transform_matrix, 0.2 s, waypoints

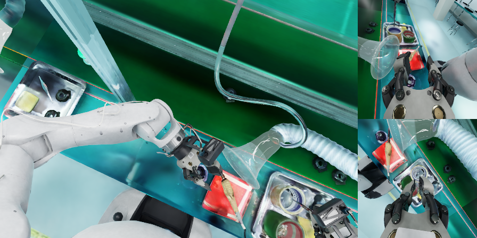R 287 -345 209, 37 44 -82, 80 -60 4, 9. L 254 -70 186, -33 -90 -28, -93 25 27, 39. Camera 231 25 907, 20 9 -98, 40 -92 0
right matrix: 0.475 0.798 0.372 0.287 0.668 -0.602 0.438 -0.345 0.573 0.041 -0.819 0.209; gripper: 0.009
left matrix: 0.171 -0.929 -0.329 0.254 -0.351 0.254 -0.901 -0.070 0.921 0.270 -0.283 0.186; gripper: 0.039

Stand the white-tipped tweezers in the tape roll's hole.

right matrix: 0.482 0.786 0.386 0.289 0.675 -0.615 0.408 -0.351 0.559 0.064 -0.827 0.204; gripper: 0.000
left matrix: 0.164 -0.932 -0.323 0.256 -0.362 0.248 -0.899 -0.069 0.918 0.265 -0.296 0.183; gripper: 0.040
